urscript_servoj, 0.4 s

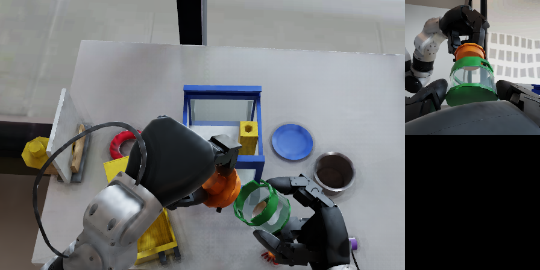R joints -7 -56 64 -16 55 -40 -34, 235 -74 164, 22 89 41, 97 -24 1, 57, tips -19 51 130, -21 118 124, -50 42 51. L joints -31 23 -29 -45 59 24 -50, 248 -2 224, 27 -34 -90, 57 -70 43, 25, tips -6 59 121, -2 94 123, 41 35 57. Camera 6 4 773, 49 1 -87, 1 -100 -1
servoj([-0.1276, -0.9791, 1.1255, -0.2752, 0.9626, -0.7003, -0.6006]) # right
rq_move(115) # right
set_thumb([-0.019, 0.051, 0.130]) # right
set_index([-0.021, 0.118, 0.124]) # right
set_middle([-0.050, 0.042, 0.051]) # right
servoj([-0.5355, 0.3978, -0.5074, -0.7792, 1.0334, 0.4236, -0.8690]) # left
rq_move(192) # left
set_thumb([-0.006, 0.059, 0.121]) # left
set_index([-0.002, 0.094, 0.123]) # left
set_middle([0.041, 0.035, 0.057]) # left

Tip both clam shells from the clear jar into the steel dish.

servoj([-0.1582, -1.1250, 1.0882, -0.1567, 1.1916, -0.6562, -0.4150]) # right
rq_move(158) # right
servoj([-0.3643, 0.6082, -0.3932, -0.8077, 0.9071, 0.2393, -0.7419]) # left
rq_move(255) # left
set_index([-0.002, 0.095, 0.123]) # left
